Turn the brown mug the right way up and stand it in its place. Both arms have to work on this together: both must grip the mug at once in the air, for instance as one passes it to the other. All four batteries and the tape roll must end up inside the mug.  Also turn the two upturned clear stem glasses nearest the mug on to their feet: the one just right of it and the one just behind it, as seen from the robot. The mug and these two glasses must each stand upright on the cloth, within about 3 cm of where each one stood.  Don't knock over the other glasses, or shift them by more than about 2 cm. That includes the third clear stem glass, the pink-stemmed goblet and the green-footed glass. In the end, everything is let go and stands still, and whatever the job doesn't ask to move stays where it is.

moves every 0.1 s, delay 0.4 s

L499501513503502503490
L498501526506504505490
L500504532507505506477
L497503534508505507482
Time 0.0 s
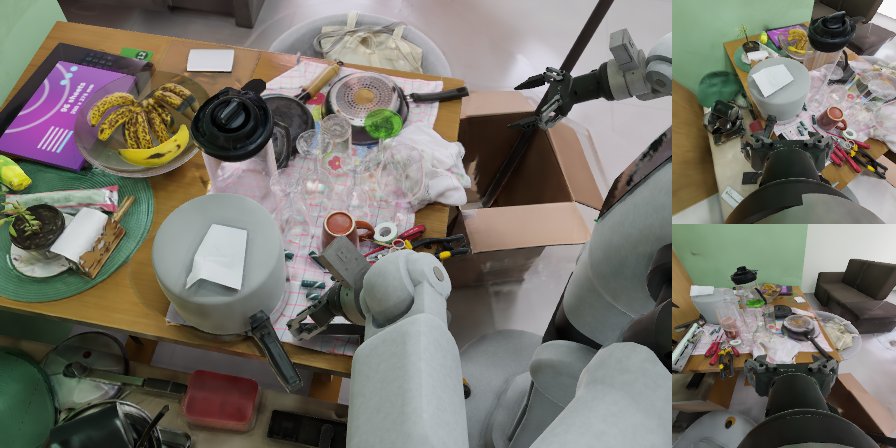C559 R580721449423560519526502597102e704678370 L486721345458583535564500577102e510628233

L499504530506505505489e483495526
L498504530506504506480e482493529
L496502534507505508483
L498504531507505506488
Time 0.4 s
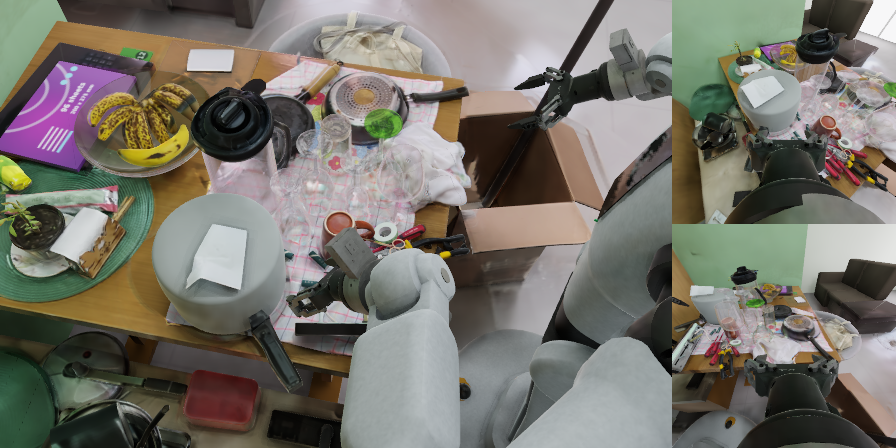C559 R580721449423560519526502597102e704678370 L485721356453576546568498573084e505629238

L497504529507504506481
L497504527506504506483e486495532
L499504523505504504489e487491532
L496501518504503504500
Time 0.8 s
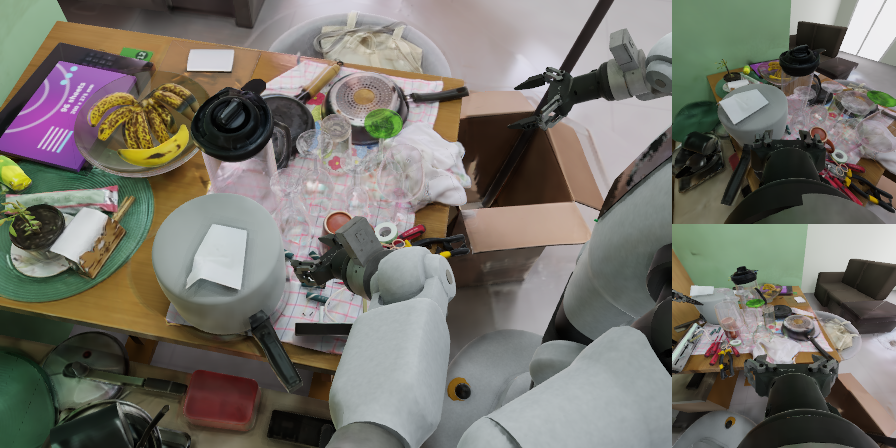C559 R580721449423560519526502597102e704678370 L484721370450566557574498568062e498628250

L496501510502501503500
L499502509501501502490
L499501510502501502490e495493519
L499501510502501502493e495491520
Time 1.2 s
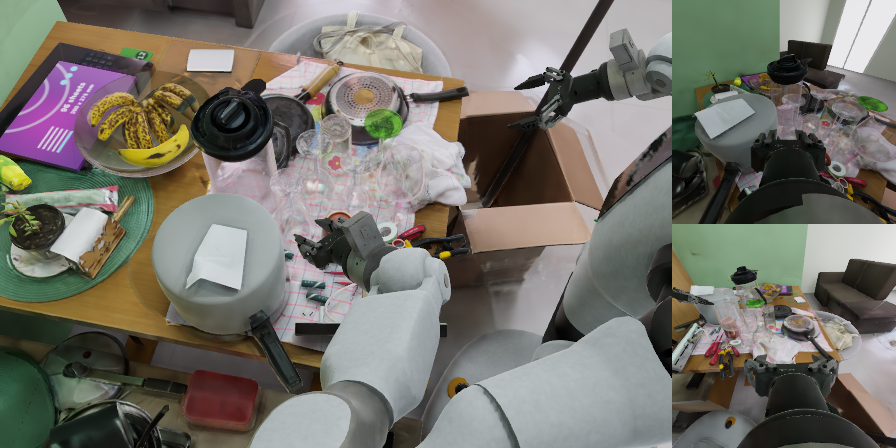C559 R580721449423560519526502597102e704678370 L484722381449556565578497563045e494628260

L498501507501501502500
L498501506501501502500
L499500505502501501500
L500501504e498493513
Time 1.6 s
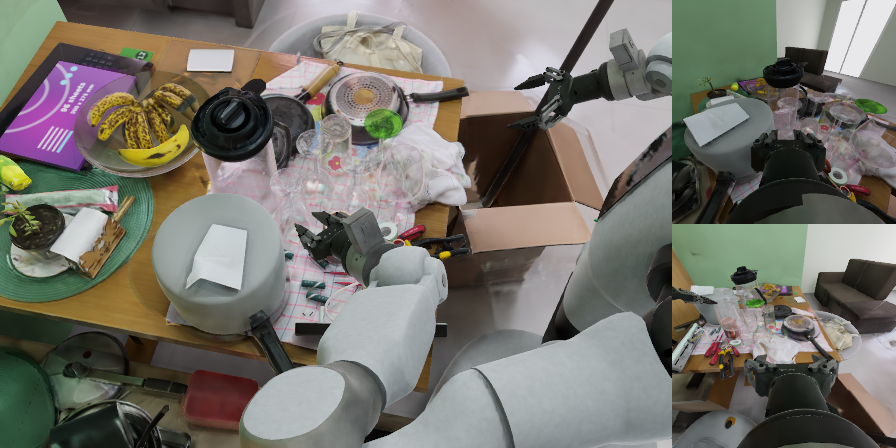C559 R580721449423560519526502597102e704678370 L483723385449553568579498562036e492627266

L499501505501501501500e497491516
L499499506
L498501502
hold
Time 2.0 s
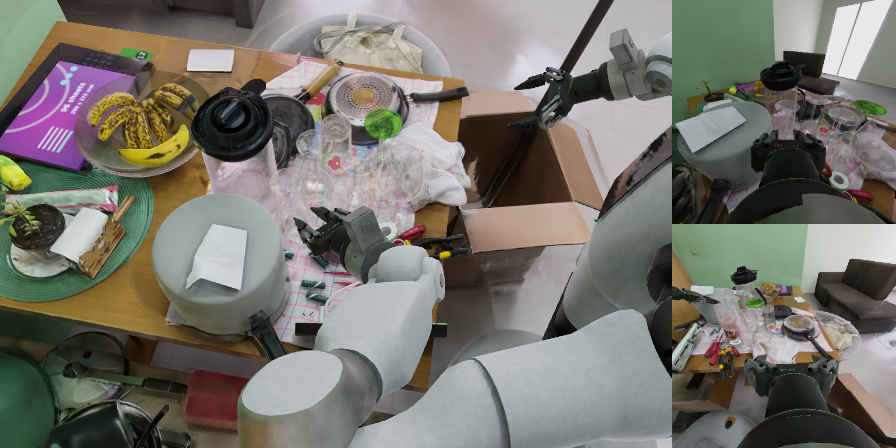C559 R580721449423560519526502597102e704678370 L483723388449551569580498560035e491627269

hold
hold
hold
L495505509
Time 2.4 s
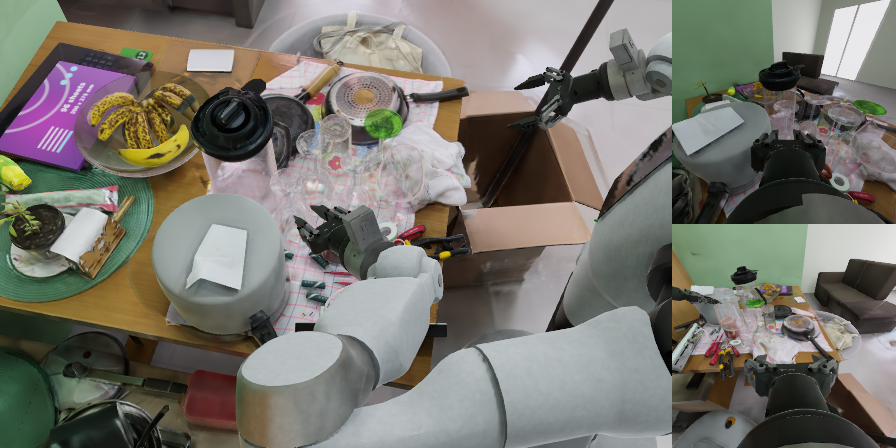C559 R580721449423560519526502597102e704678370 L483723389449550570580499560035e490625274

L490509515
L489508514
L490507510501499501500e498499519
L492506509e498497519
L493506507
L493504506
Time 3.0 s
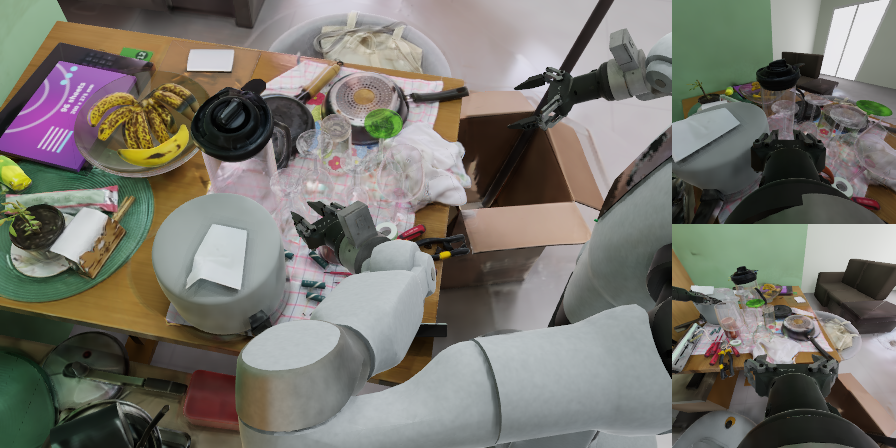C559 R580721449423560519526502597102e704678370 L481725393449550570580498559035e489626277

L495503505
L497503505
L497503504e500496510
L499503503e500495510
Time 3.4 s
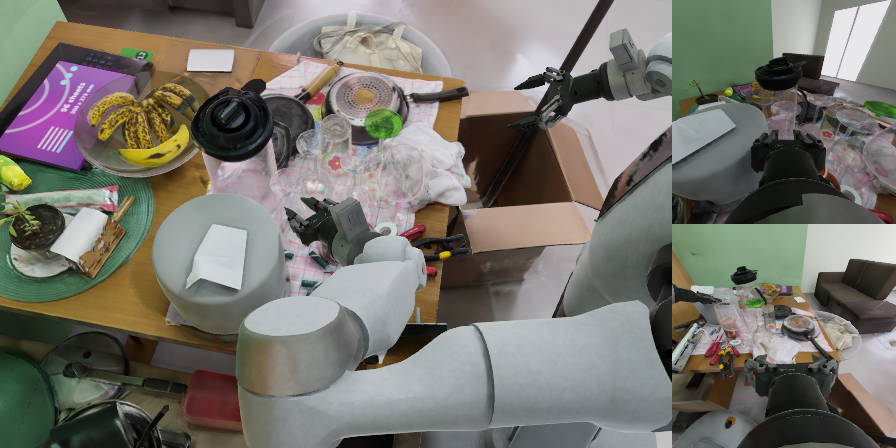C559 R580721449423560519526502597102e704678370 L478727396448549571580499560035e489626283

L497501502
L496502503
L497502502
L499501501500500500465
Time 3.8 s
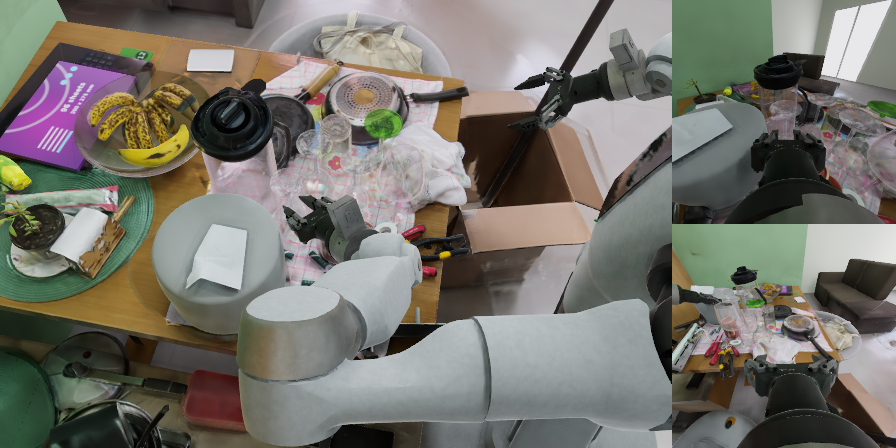C559 R580721449423560519526502597102e704678370 L477729398448549570580498560035e489626285

L500500500500500500465
L500500500500500500478
L500500500500500500490
L500501500500500500490
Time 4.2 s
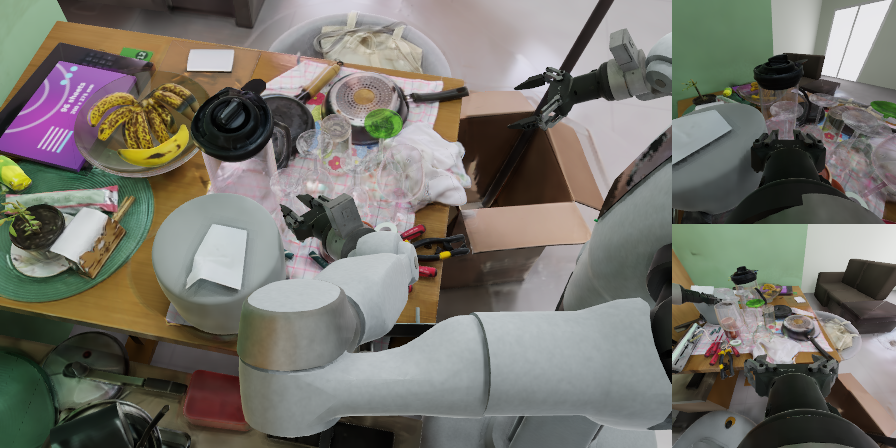C559 R580721449423560519526502597102e704678370 L476729399448548570580499560029e488626287

L500500500500500500490
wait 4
R491496498496500502500 L501487498
R482492496492499505500 L501473496
R477488496490498506500e499508527 L501462496
R477489497489499506500e501504531 L502461496
R478491497491498505500 L503462497
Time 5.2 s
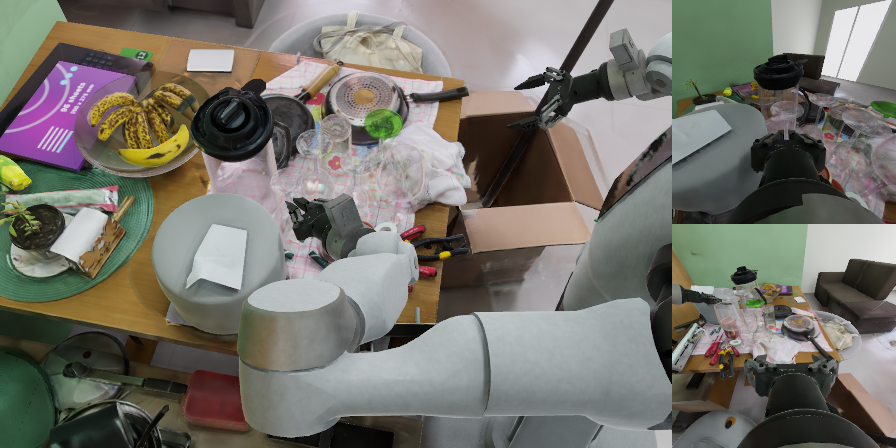C559 R580721449423560519526502597102e704678370 L476729399448548571580499560011e488626287

R477491496490498506500 L505463496502503501490
R476488496489499507500 L508462495503507502490
R478491497490499505500e504492535 L509466494502507503490
R475490496489498506494e501494538 L512472494503510504490
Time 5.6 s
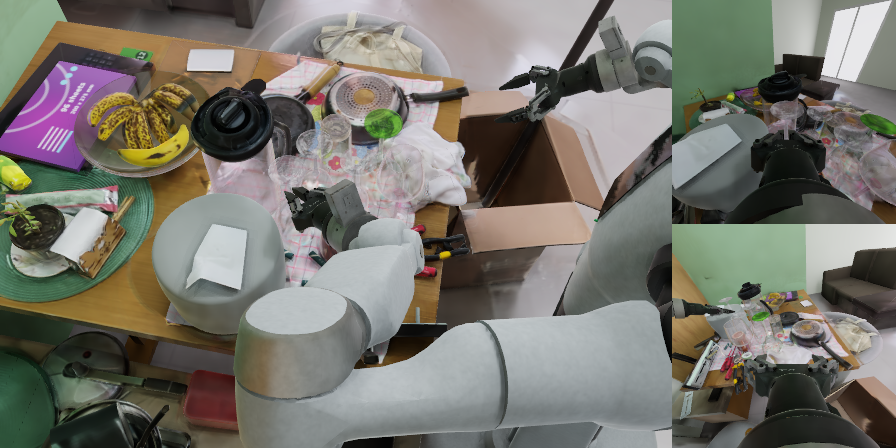C559 R571717447417556508523520595102e702682381 L476716397448549570580499560011e490617279

R470487495487498508494 L518477494505514505490
R480492497491499505500 L510488492503509504490
R479491497491499505500e495498527 L510490494503509504490
R472488495487498507500e492500532 L514486496505513505490
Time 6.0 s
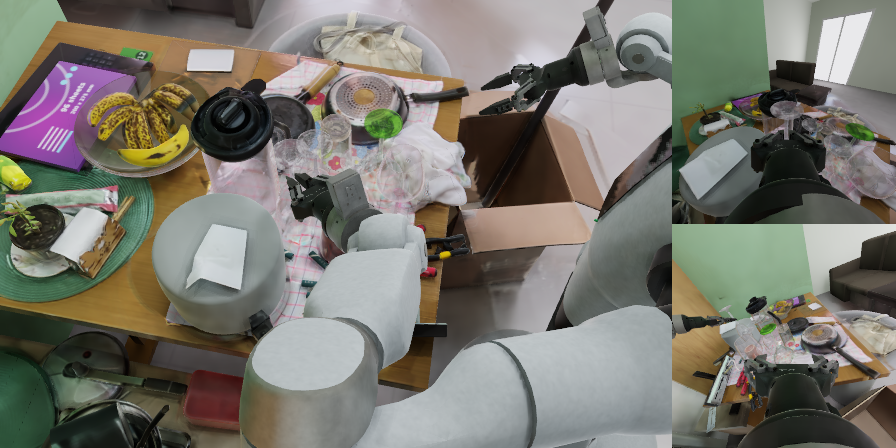C559 R561712444412548498519538591101e701682392 L479702395454545576585500552011e493610268

R480493497491498504500 L508491495504508503490
R479492498491499505500 L508490495504509504490
R472487495487499508500e487503526 L513486496505514506490
R478491497491499506500e495493528 L506490495503508504490
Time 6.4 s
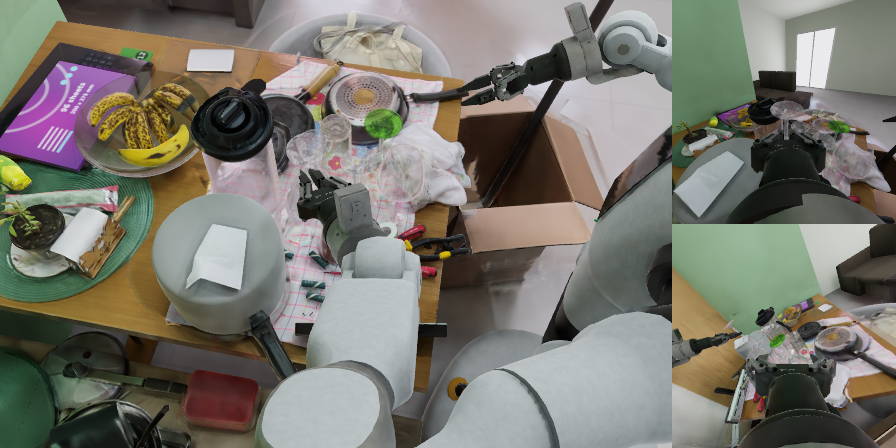C559 R551706442408538489513554583097e699684402 L486696392465538586593504536011e497609258

R480495496492498504495 L506490495503508504490e508504484
R473488494487498506495 L513486495505513505490e509505481
R478489497490498505500e488498524 L506490495504508503490
R478488497492497505500e490492531 L504491496503507504490
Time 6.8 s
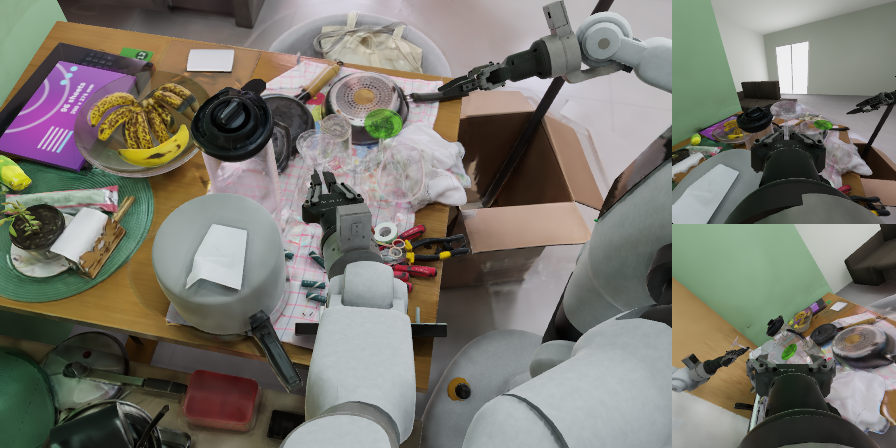C559 R541701440405527482505568574097e693686411 L491693390478531592597508521011e500609250

R474487493491495505500 L510488496504511505490
R474486493491496506500 L508489496504510504490
R475483493493494506500e479497529 L506490496504509504490
R474479491494492505500e477490538 L508490496504509504490
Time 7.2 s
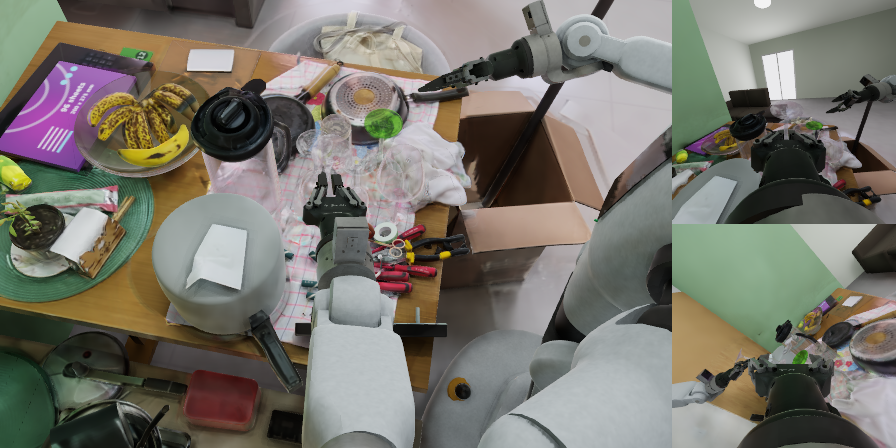C559 R533697438404517477499577564092e689687419 L494690388488527596599511509011e503610245

R474479492496491504500 L507490495504509504490
R484487495497494503500 L503493497502505503490e504507492
R486485495500492503495e482488527 L501494498502504503490e504509492
R482478489502488503495e474482536 L506492498503506503490
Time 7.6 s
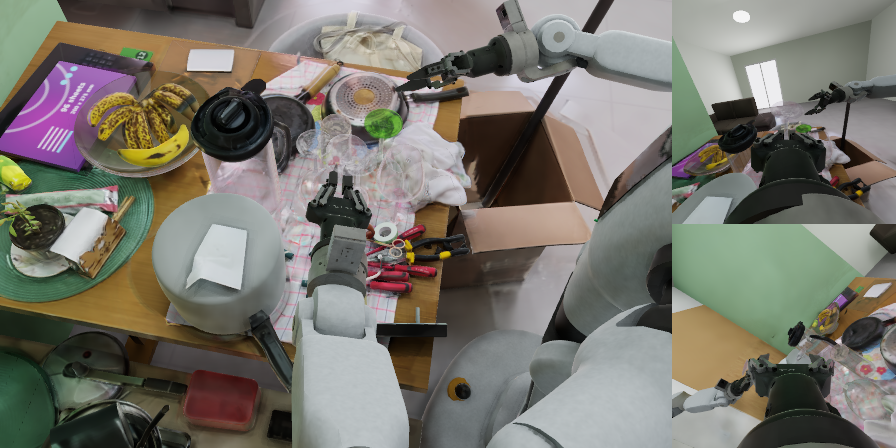C559 R521690434406505467486585552092e680687430 L500686387504521598598518493011e505611242

R483479494504490502500 L505493498503505502490
R487479492505488501500 L501495499504505516490
R488477490508485501500e468477533 L499497500505506531490
R488471492511485502500e469457543 L498496501507507540490e504511492
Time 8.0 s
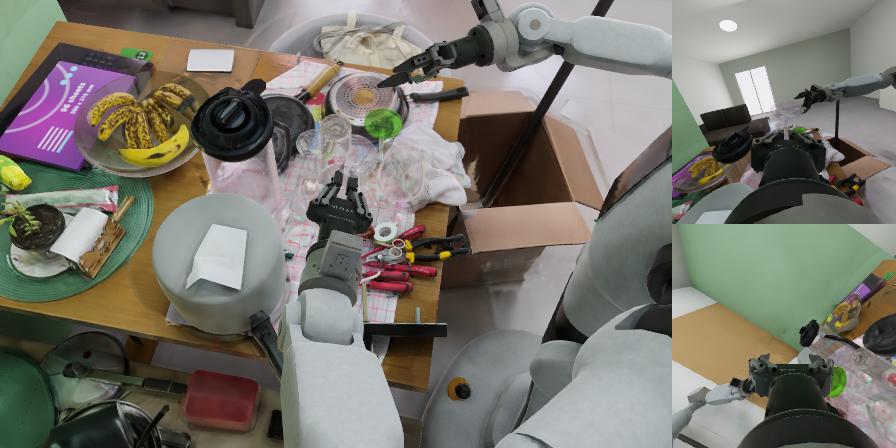C559 R514682430411499455476585547089e670685440 L503684385512518598596522484011e506613240

R492477493513485500500 L500495502509508545490e504513490
R495480493513486500500 L499496501509508545490
R497482494514487499500 L500496501509508545490
R498483495514487499500e476440525 L499495501509508545490
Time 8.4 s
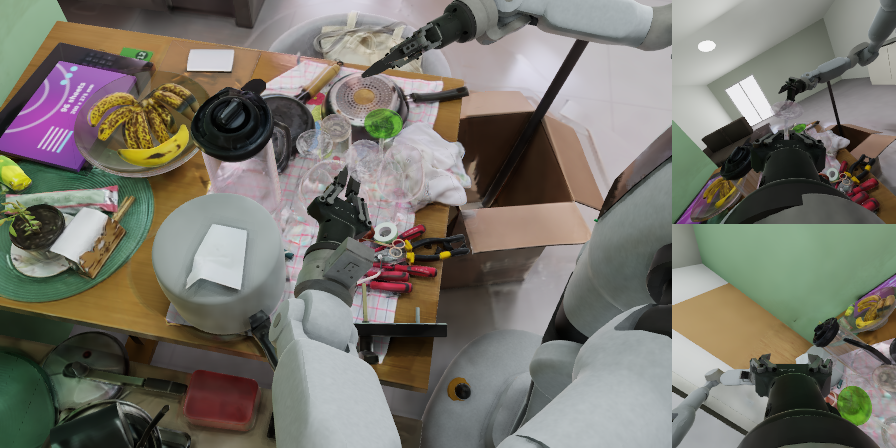C559 R509672425421502438464580548087e658677453 L504684384516518597581553477011e506614239

R499482496514487500500 L500497501508508545490
R499482496515488500500 L500496501509508546490
R498482495514489499500e475448509 L501496501508508542490
R498488497509493500500 L500496501505505525490
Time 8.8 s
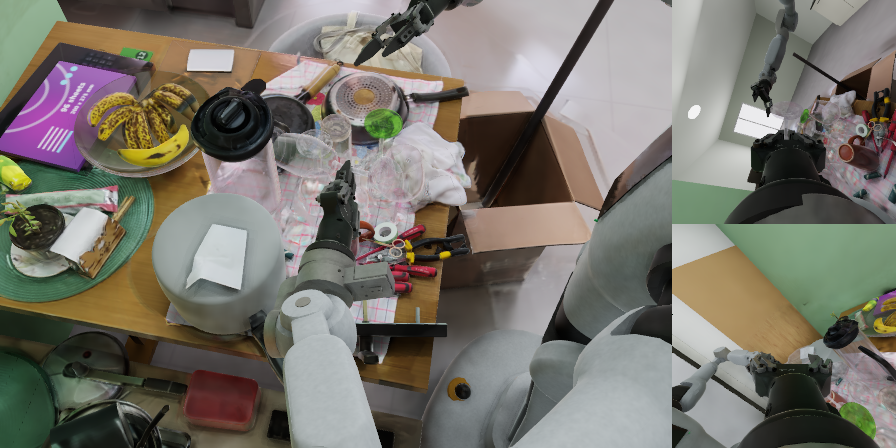C559 R508664420436514424453571552087e647656466 L503684385516518597524595478011e508617237

R498492498507494500500 L500497501504504521490
R500494497507493499500 L500498500505504525490
R499489496507494500500 L500497500505504523490
R499492498505496500500 L500497501504503518490
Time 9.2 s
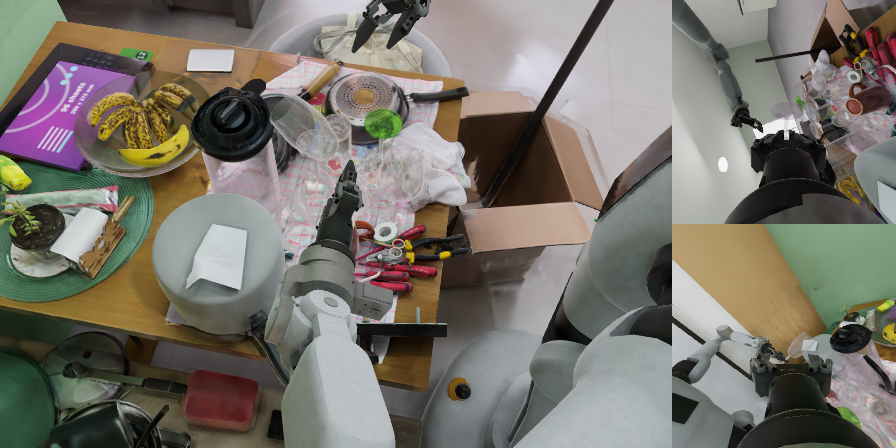C559 R508658417449528419445562556087e638637471 L503684385516519597465593488011e508618236

R499496499503497500500 L500497501502502511490
R499497499503497500500e492481499 L500498501502503513490
R499496498503497500500e492477498 L500498501504504519490
R499495498504497499500 L499498501504503521490
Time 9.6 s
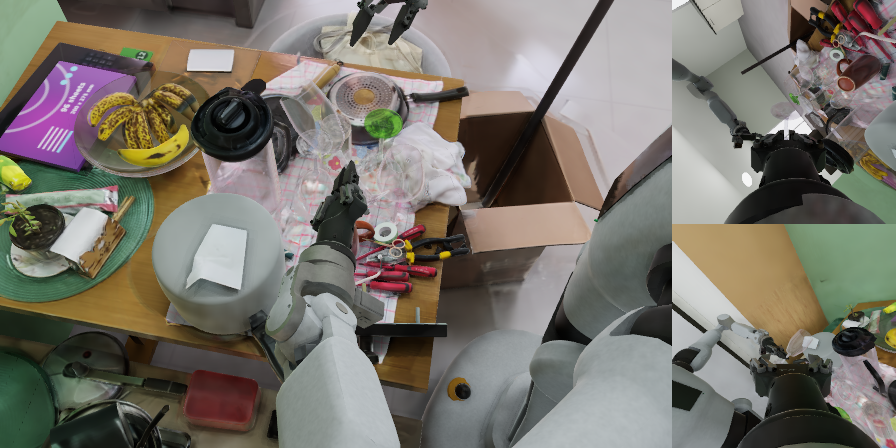C559 R508654416457536417439556556087e632627472 L503683385515519597434575496011e507618237

R500495499504497500500 L499498500504503521490
R499496499503497500500 L500497500503503516490
R499498500e495481497 L500497501504504522490
Re498479497 L499498501506506532490
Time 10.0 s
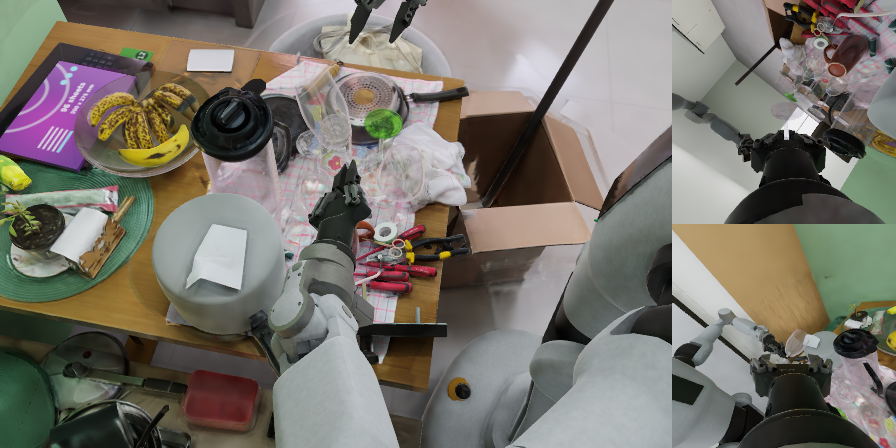C559 R508653415460539417437554556087e629621471 L503683385516519597420560502011e507617237

L500497501504504520490
L498498500501500504490
L499498500
L500498500
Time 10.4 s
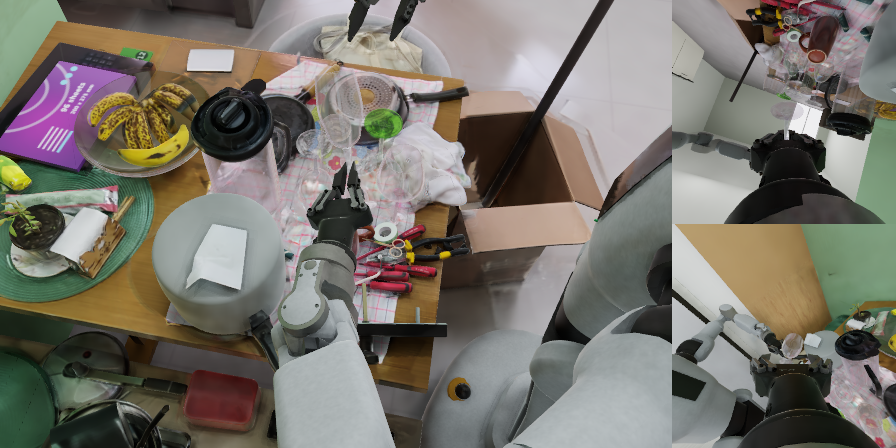C559 R508652415463542417435552555087e627616471 L503683385515519597404526510011e507617238

L500497501
L500497501
L500498500
hold
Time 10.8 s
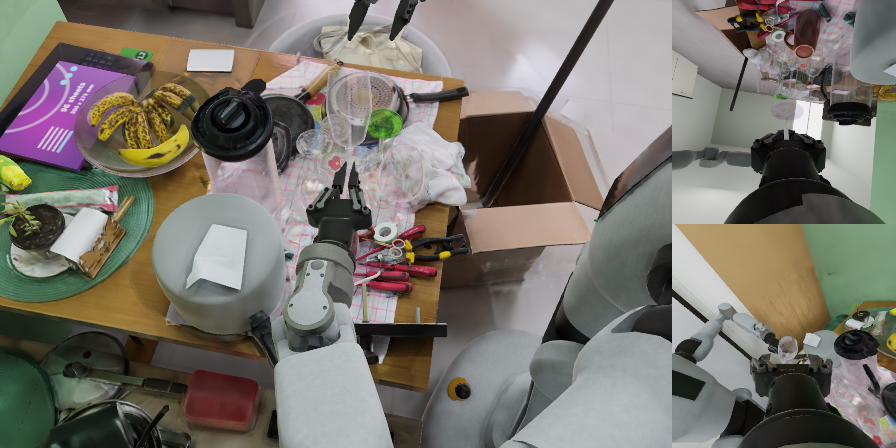C559 R508652415463543417435552556087e627614470 L502683385515519597402516512011e506616239

hold
hold
hold
R495505489
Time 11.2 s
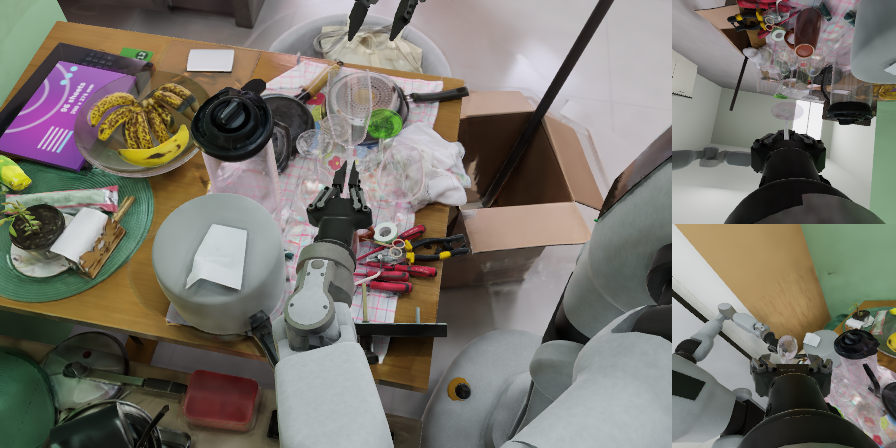C559 R508652415463543417435552556087e626614470 L502682385515519597402516512011e506616238

R490511478
R490516472
R492514475e488492497
R494511480e490488497
R496510485
R496508488
R496506489
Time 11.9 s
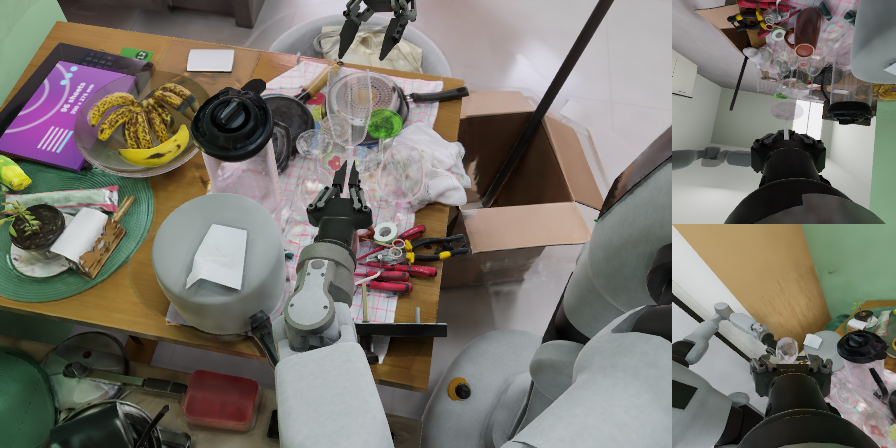C559 R504655407463542417435552556087e623614470 L502682385515519597402516512011e506616238

R497506491e494489497
R498504492e494486496
R499505495
R499504495
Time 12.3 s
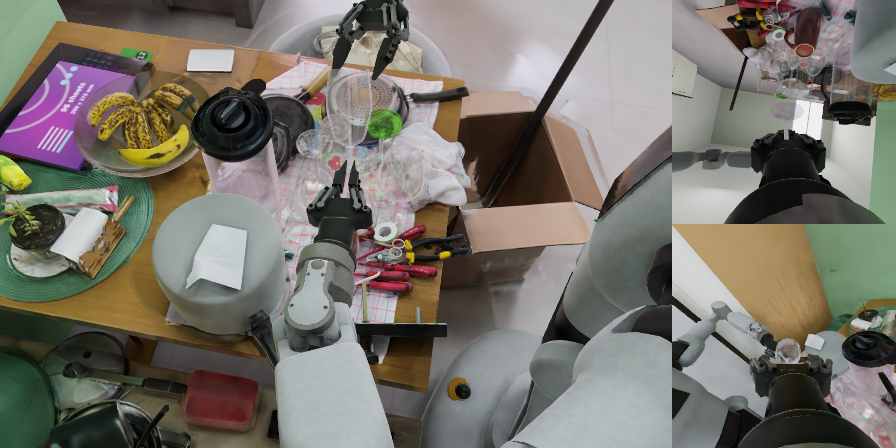C559 R501658402463543418435552556087e620611469 L502682385515519597402516512011e506616238

R499503496
R499503495e496489496
R499504495e495488496
R500504497
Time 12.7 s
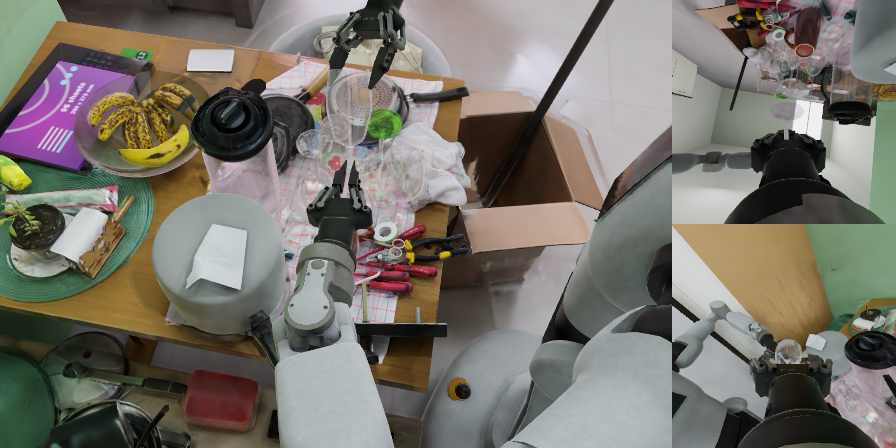C559 R500660399463542417435552556087e617608468 L502682385515519597402516512011e506616238

R500502499501500500461
R500501499501500500461
R501501499500500500472
R501501499500500500485
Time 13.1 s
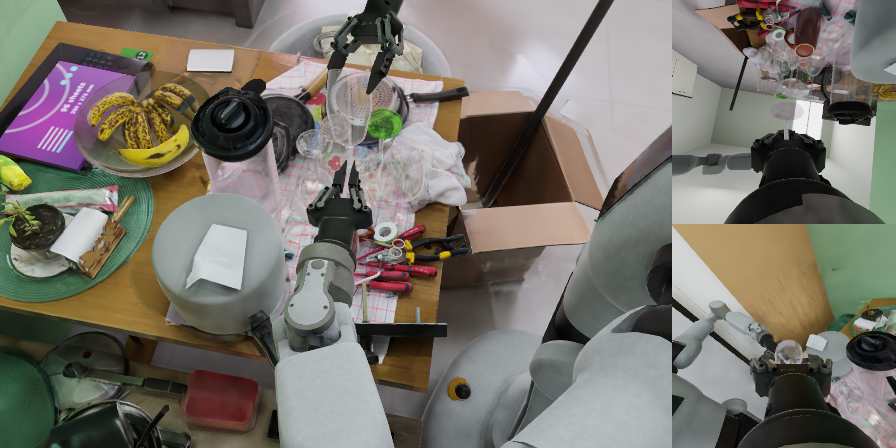C559 R500661398463542417435552556087e616605467 L502682385515519597402516512011e506616238

R501501499500500500485
R501501499500500500485
hold
hold
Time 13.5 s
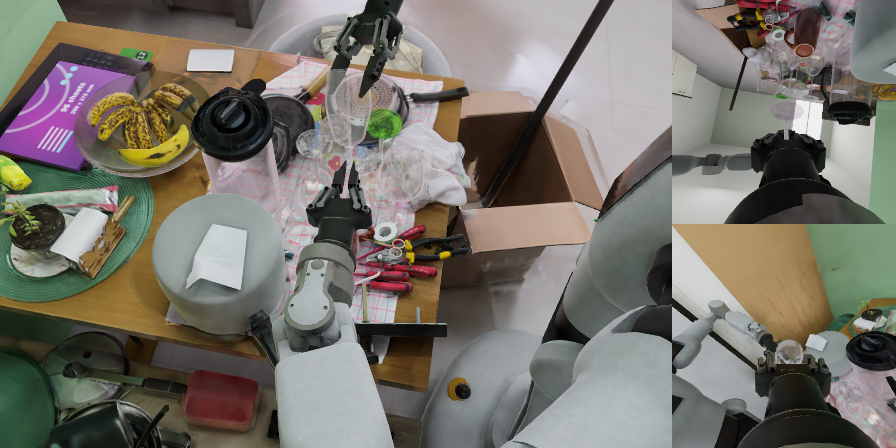C559 R500661397463543418435552556064e616605467 L502682385515519597402516512011e506616238

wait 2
L500499501500500500526
L500499501500500500526
L500500500500500500521
R499499502 L500503499500500500506
R499499502 L500503499
R499499501 L500504499
L500502500
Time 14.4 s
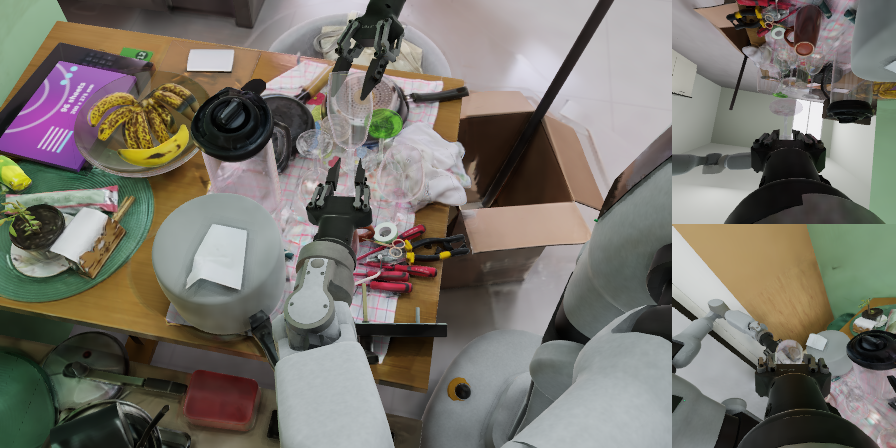C559 R500661397463543418435552556064e616605467 L502681385515518597402515512033e506616238

R499503514502500500490
R500507528504501500490
R489514524510503500490
R480516511516503500490
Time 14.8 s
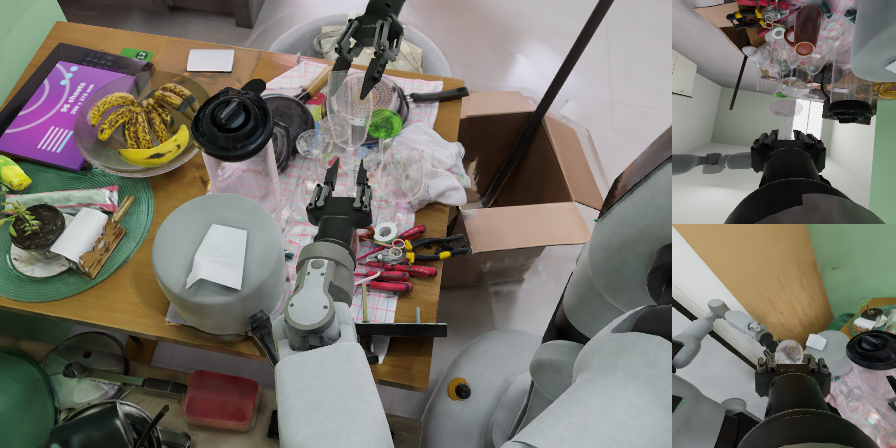C559 R500661397463543418435552556064e616605467 L502682385515518597402515512036e506616238

R476514496519502500490 L500500500497497484500e503507494
R476513491519502500490 L500500500495495469500e504508493
R477514488519502499490e473469479 L501498500494493459500
R477514488520502499490e470465474 L500498500493492454500
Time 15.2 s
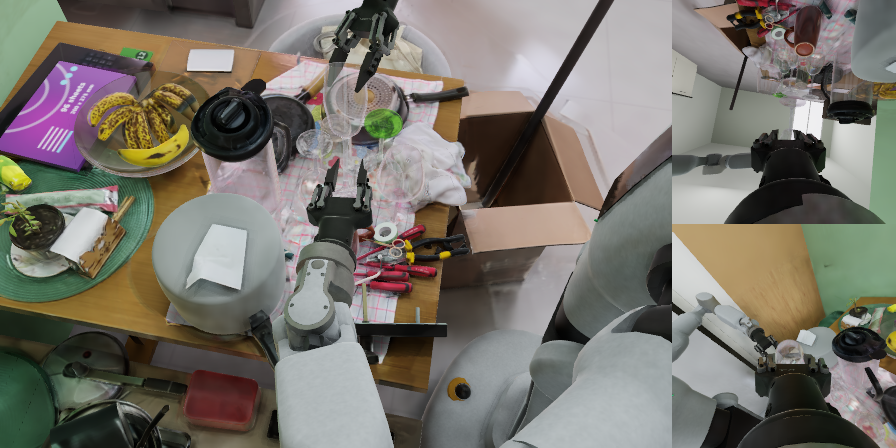C559 R497666405461551424437546563064e615604466 L502682385515518597402515512036e506616238

R477516489521501499490 L501498500493492453500
R477519490520502499490 L501498500493492452500
R481525490516502500490 L502498500494493457500
R485529491512501500490e472486474 L502498500494493462500
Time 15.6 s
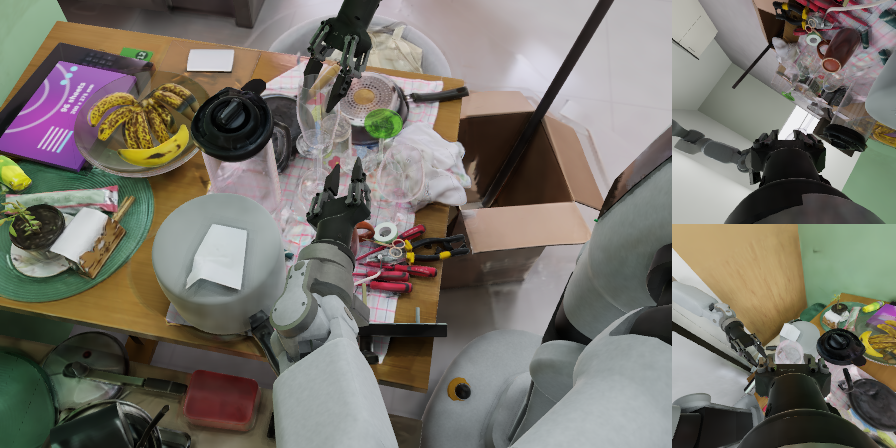C559 R487673403458570442440527576064e605595460 L502683385515519597421561501036e507618237

R490528494509500499490e475487475 L501498500495495470500
R496530500506500499490 L502497500496495471500
R496532502 L499497501495494466500
R500534501 L501498500496495470500
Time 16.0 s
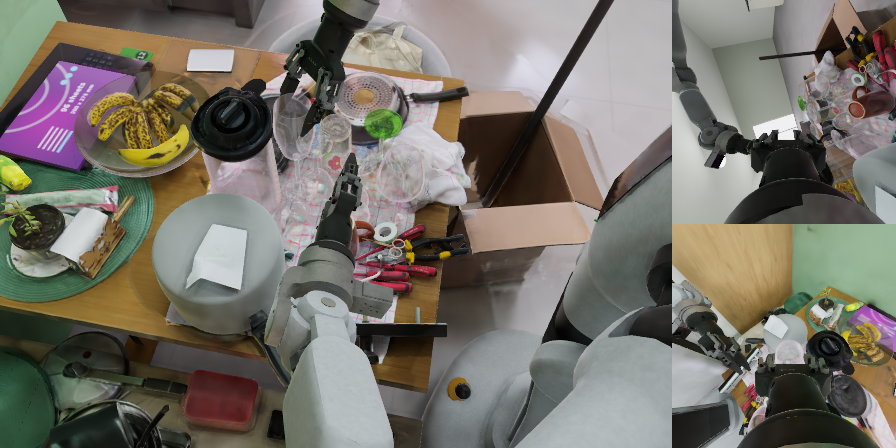C559 R478680401457582462443508582064e594588451 L502683385516517597470595488036e508619236

R501534500 L500498500495495470500
R500534501e488514500 L501499500494494465500
R501533501e489514500 L501498501496495470500
R501533501 L501499500496495472500
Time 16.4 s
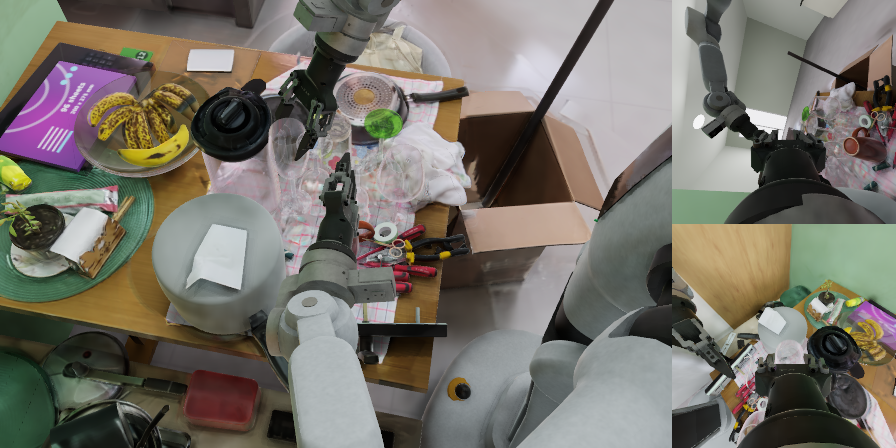C559 R476694399457585468443502582064e586588446 L503683385515517597526594480036e508619236

R499534501 L499499500495495470500
R500527501 L500498500497497479500
R500520500 L500504501497495491500
R498517501e497516505 L500509502496492495500
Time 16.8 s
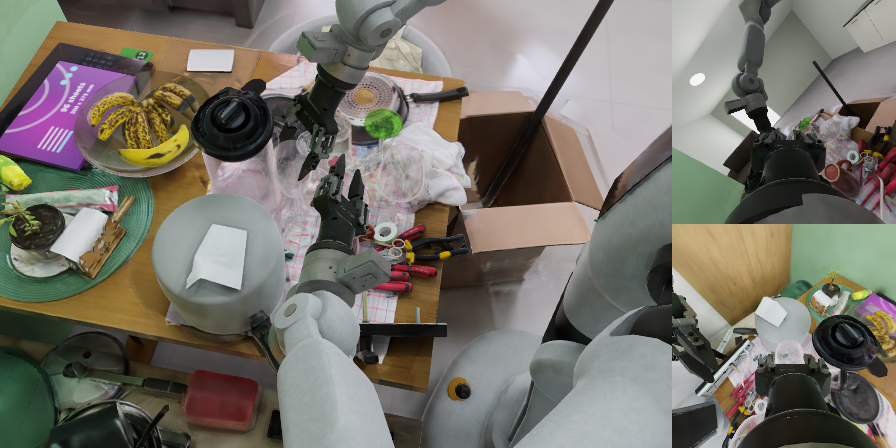C559 R476706399458585468443503582064e582593446 L504683385515516597564574478036e508618236

R500519501e498518506 L503514502495489493505
R500517501 L503518502493487491505
R498508501 L505522502492487490508
R499502502 L506521503492487490506
